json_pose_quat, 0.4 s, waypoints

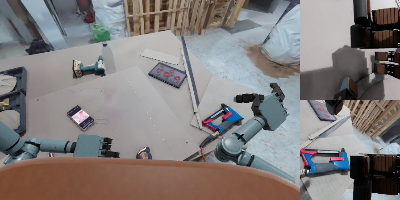R 464 -444 207, 63 23 -74, -26 96 8, 145, tips -79 -43 124, -125 -204 92, -100 -217 86, -14 -82 61, 5 -92 53. L 233 184 15, 15 2 -99, 33 -94 3, 58, tips -75 72 109, -82 138 115, -59 152 113, -12 82 61, 8 92 53. Base. Camera 60 -2 688, 61 0 -79, 3 -100 3
{"right": {"position": [0.464, -0.444, 0.207], "rotation": [0.350, -0.108, 0.927, 0.083], "gripper": 0.145, "thumb": [-0.079, -0.043, 0.124], "index": [-0.125, -0.204, 0.092], "middle": [-0.100, -0.217, 0.086], "ring": [-0.014, -0.082, 0.061], "little": [0.005, -0.092, 0.053]}, "left": {"position": [0.233, 0.184, 0.015], "rotation": [0.004, 0.982, 0.171, 0.077], "gripper": 0.058, "thumb": [-0.075, 0.072, 0.109], "index": [-0.082, 0.138, 0.115], "middle": [-0.059, 0.152, 0.113], "ring": [-0.012, 0.082, 0.061], "little": [0.008, 0.092, 0.053]}, "base": [0.000, 0.000, 0.000]}

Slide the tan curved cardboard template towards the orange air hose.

{"right": {"position": [0.464, -0.444, 0.206], "rotation": [0.349, -0.108, 0.927, 0.082], "index": [-0.125, -0.204, 0.091], "middle": [-0.101, -0.217, 0.086], "ring": [-0.014, -0.082, 0.062]}, "left": {"position": [0.217, 0.181, 0.015], "rotation": [0.004, 0.982, 0.171, 0.075], "gripper": 0.060, "thumb": [-0.074, 0.072, 0.109], "little": [0.008, 0.091, 0.053]}}
